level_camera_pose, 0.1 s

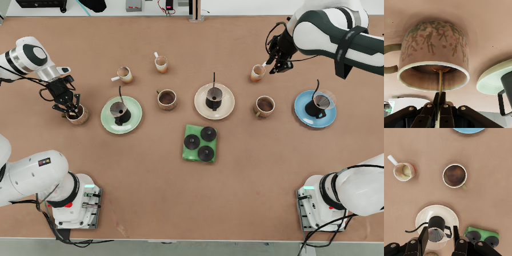R 288 726 512, -17 98 -4, 18 0 -98, 40. L -543 963 422, 40 64 -65, 86 -2 50, 6. Camera 1041, -1 94 35, 100 1 0
R572682378483598496518500402040 L364741356540564435586498550006

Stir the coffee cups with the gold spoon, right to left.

L364740360539565434586499550000
